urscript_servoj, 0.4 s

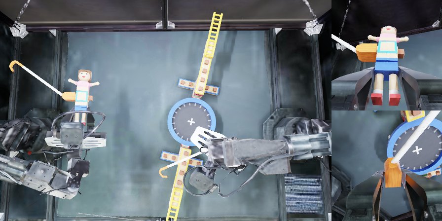R joints 5 -5 9 -2 87 -51, -26 -141 203, 3 -3 -100, 54 84 -1, 21. L joints -26 -10 36 51 104 -114, 71 244 222, 89 10 -44, 0 -97 -24, 30. Camera 0 -7 853, 11 1 -99, 0 -100 -1
servoj([0.0912, -0.0949, 0.1595, -0.0268, 1.5136, -0.8969]) # right
rq_move(169) # right
servoj([-0.4559, -0.1766, 0.6211, 0.8816, 1.8223, -1.9850]) # left
rq_move(132) # left

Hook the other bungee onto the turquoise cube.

servoj([0.1600, -0.1889, 0.3481, -0.0449, 1.4163, -1.1296]) # right
rq_move(255) # right
rq_move(255) # left
